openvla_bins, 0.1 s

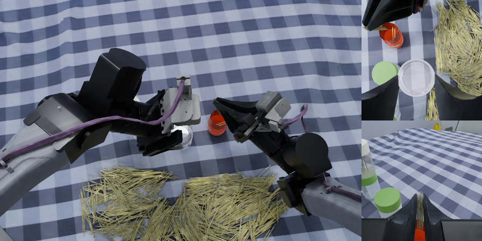R 83 -37 675, -74 -67 9, 67 -70 24, 8. L -5 27 622, 80 16 57, 7 93 -36, 46. Camera 757, -1 -34 -94

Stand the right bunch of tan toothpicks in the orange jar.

128 128 128 128 128 128 6 128 128 128 128 128 128 117
